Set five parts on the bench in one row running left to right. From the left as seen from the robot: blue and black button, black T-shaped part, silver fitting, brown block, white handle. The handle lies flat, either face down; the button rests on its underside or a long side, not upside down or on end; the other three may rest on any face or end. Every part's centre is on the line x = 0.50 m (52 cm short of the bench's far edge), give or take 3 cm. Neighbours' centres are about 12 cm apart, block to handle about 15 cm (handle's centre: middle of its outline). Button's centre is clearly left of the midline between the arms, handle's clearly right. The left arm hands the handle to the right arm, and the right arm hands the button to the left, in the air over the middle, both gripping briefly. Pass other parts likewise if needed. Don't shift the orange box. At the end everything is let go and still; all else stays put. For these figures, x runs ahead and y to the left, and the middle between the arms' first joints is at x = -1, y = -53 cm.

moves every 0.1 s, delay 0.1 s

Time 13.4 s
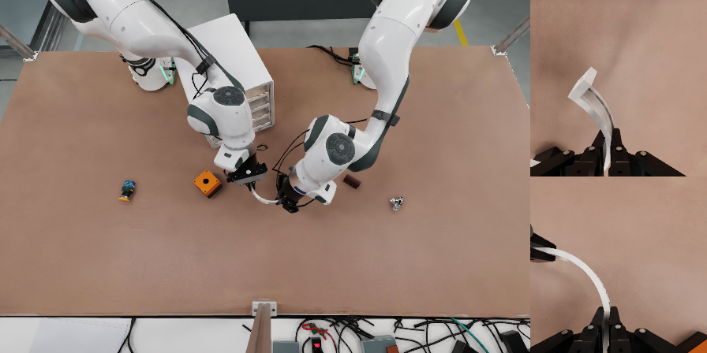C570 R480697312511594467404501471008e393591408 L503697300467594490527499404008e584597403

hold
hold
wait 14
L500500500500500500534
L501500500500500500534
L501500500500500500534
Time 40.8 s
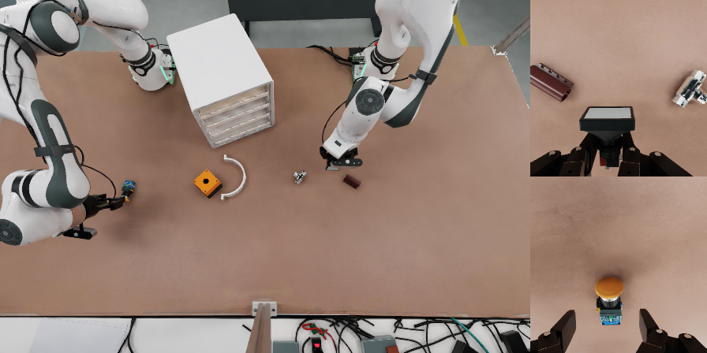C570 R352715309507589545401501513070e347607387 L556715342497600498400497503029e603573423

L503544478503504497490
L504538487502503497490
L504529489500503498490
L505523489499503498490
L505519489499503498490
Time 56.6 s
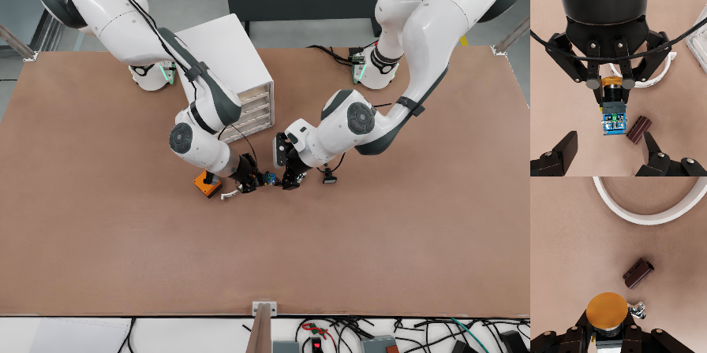C570 R488697319545589500498501600033e390593405 L502684320455589500499500600071e609587402

L489520502
L484529502
L479536501
L478534498
L479531496
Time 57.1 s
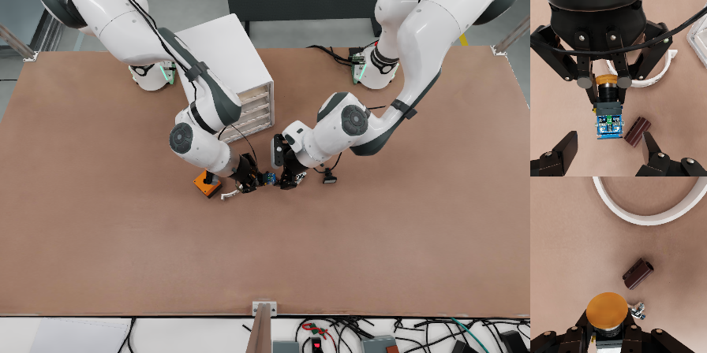C570 R488697319545589501498500600033e390593405 L500690321455589500499500600071e608588401

L484522494
L488513492
L491507491
L492505491
L492505491
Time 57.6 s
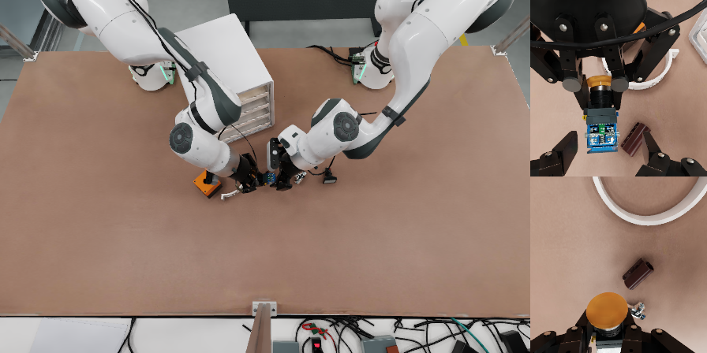C570 R488697319545589501498500600033e390593405 L497695322454589500499499600071e606591399

L492506492
L492506493500500500460
L493505496500500500460
L496504497500500500460
L499502499500500500460
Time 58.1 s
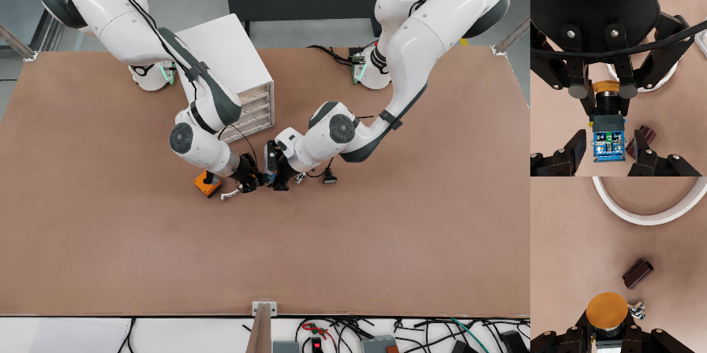C570 R488697319545589501498500600033e390593405 L495697320455589499498500600047e605593397

L501499500500500500461
R501499501 L502499500500500500463
R502499501 L503499500500500500463
R502499501 L503499500500500500463
R502499501 L503499500
R502499501 L503499500
R502499501 L503499500
R502499501 L503499501
R501499501 L503499501
R501499501 L503499501
R501499501500500499539 L503499501
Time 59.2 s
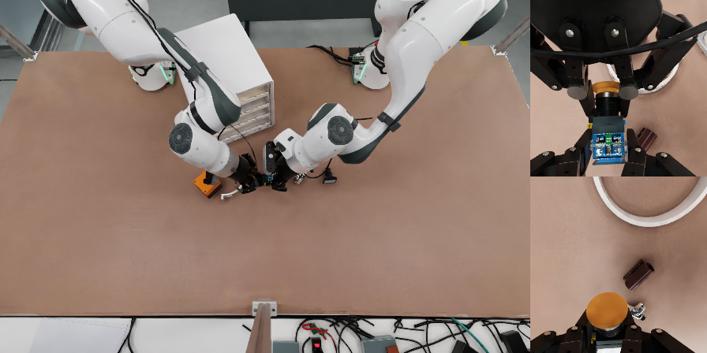C570 R487697319545589500498501600033e390593405 L495697320455589500498500600038e604594396

R501499501500500499539 L503499501
R501499502500500499539 L502499501
R500500500499500500529 L501499502
R491492497499501500515 L509501506
R485484496 L518503509500502500490
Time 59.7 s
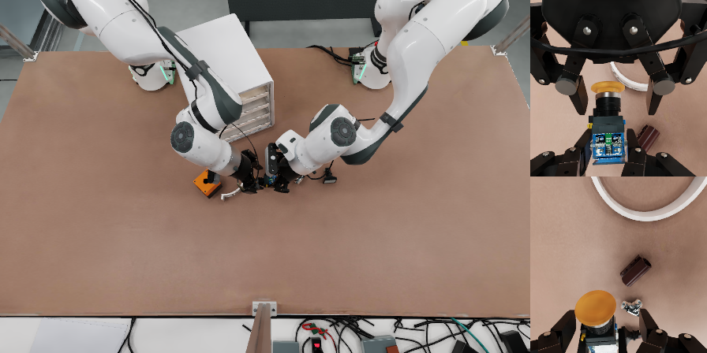C570 R489696320546589501497500600071e389592405 L496697319455589499497500600038e606594396

R473470496499501502500 L542508511500504500490
R462460498500501503500 L563510512499506500490
R442457498500500508500 L580512513499508501490
R425458496500500512500 L589513516500509501490
R412463495499500515500 L591513518500510501490
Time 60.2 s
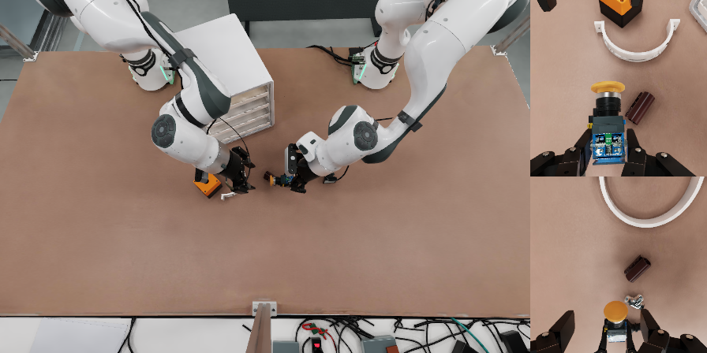C570 R480684317544590501497500600072e385587408 L514702321456590502504500600038e615591398

R407467494499501517500 L589513519500510501490
R414473495499501516500 L585513521500511501490
R422478496499501514500 L583512521500511501490
R441486497499501511500 L582513521500512501490
R454492498499500508500 L581513519500512501490
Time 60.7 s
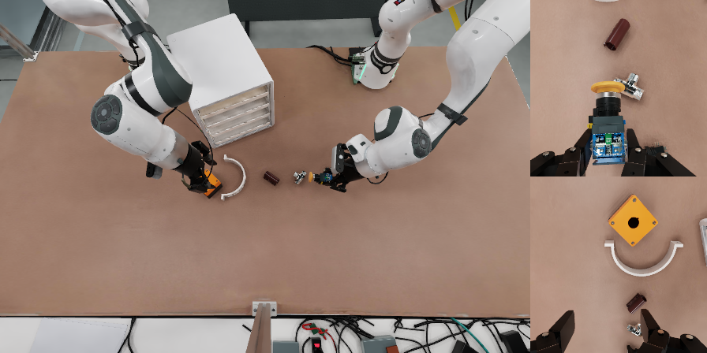C570 R451670313529596501498500600072e377578415 L550709325456590508517500599038e634586403

R471498500499500506500 L581514518501511501490
R482502502499500504500 L580515517501510501490
R488503502499499503500 L571516514500508501490
R489503502499499503500 L562518512500507501490
R490502501499499503500 L541523508499506500490
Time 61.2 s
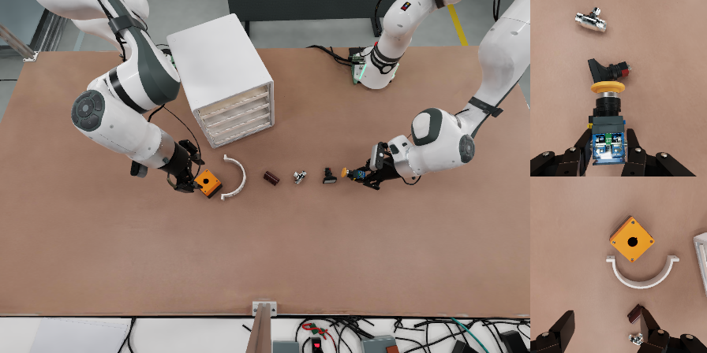C570 R445669313526597501498500600072e375576417 L582717330457589513528499596038e648586409

R490502501499499503500 L522526505500505500490
R491502501 L504525501500504501490
R494501502 L494523498499503501490
R497500502 L491518495499502501490
L491514493
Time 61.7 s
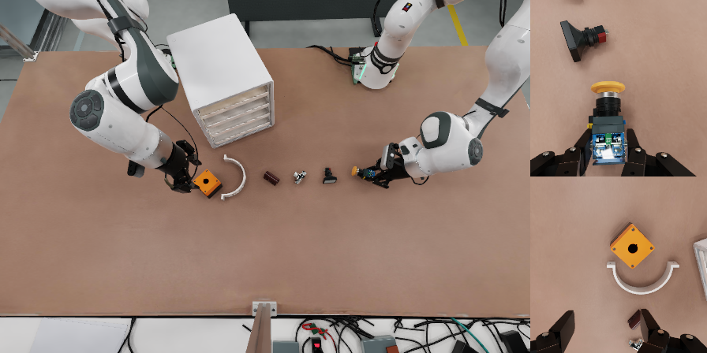C570 R442669313524597500498500600072e375576417 L592725334458589516531498595038e653588409

L493510492
L495508490
L496507490
L496506490
R500501498 L495505490498501501527
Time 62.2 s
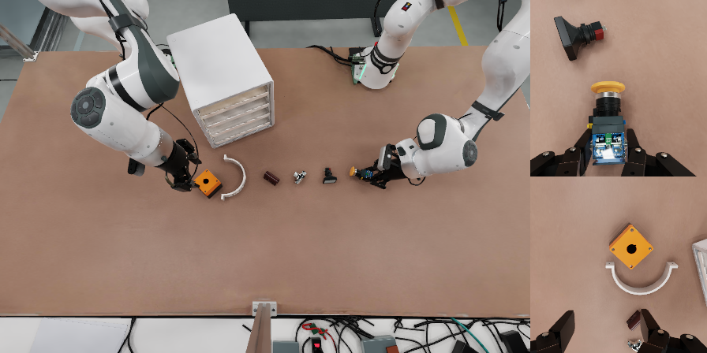C570 R442669314523597500498500600072e375576418 L592728335458589516532498595038e653590407

L495504490498501501527
L495504490498501501527
L495504491498501501519
L496504494499501501507
L498502497
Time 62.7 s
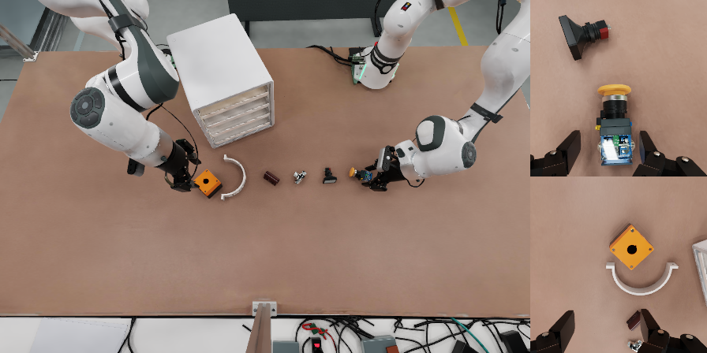C570 R442669314523597500498501600072e375576418 L591728333457589515532500595065e653591406

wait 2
L502499501
L501499502
L501499502
L501499502
L501499502
L501499502
L501499502
L501499502
L501499502
R501499498 L501499502
R501499498 L501499502
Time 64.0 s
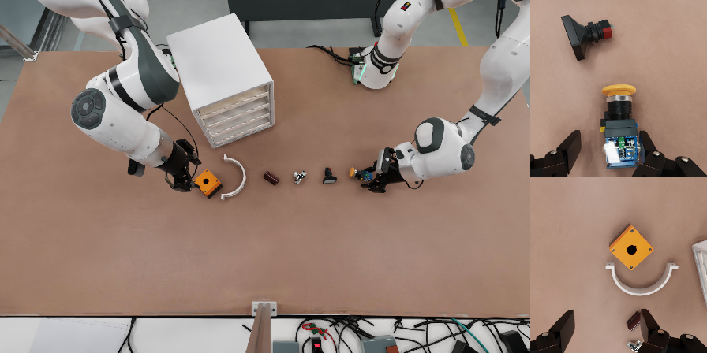C570 R442669313523597500498501600072e375576418 L590729332457589515533500595064e653592405

R501499498 L501499502
R501499499 L501499502
L501499502
L501499502
L501498501
L501498501
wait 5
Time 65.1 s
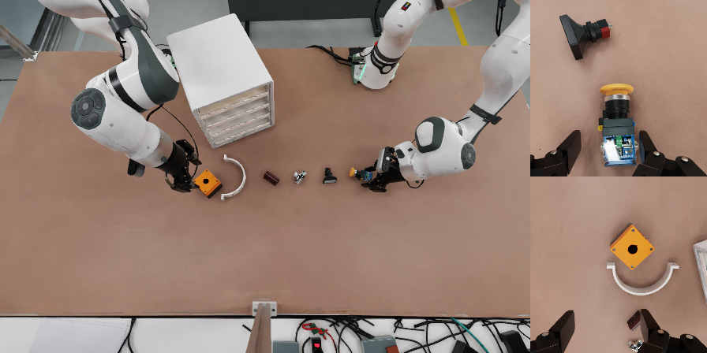C570 R442669313523597500498501600072e375576418 L591729332457589515533500594064e653591406

hold
L504490498
L509480496
L522457494
L533438491
L539429489
L541427489
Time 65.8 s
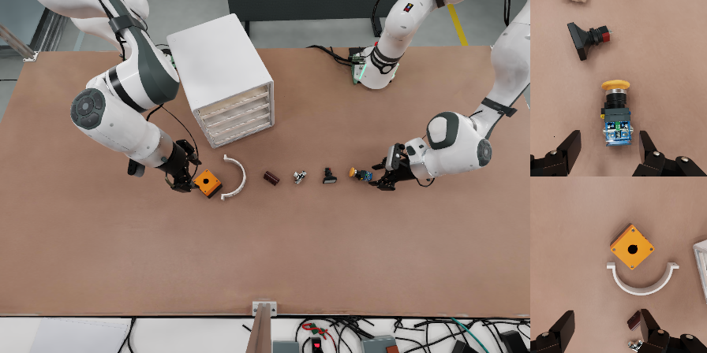C570 R442669313523597500498501600072e375576418 L597719331457589515533500594064e654587412

L531441491
L520455492
L507473493
L498485494500499503500
L494491494500499504500
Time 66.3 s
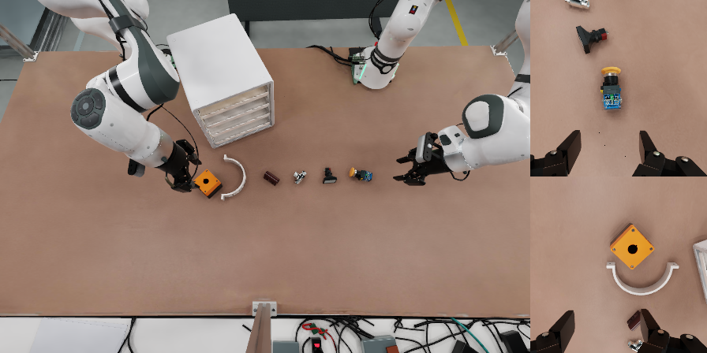C570 R442669313523597500497501600072e375576418 L609701330461591515533498594064e650578422

L493493493500499504500
L494493493500499504500
L494493493499499504500
L495494493499499504500
L497496494
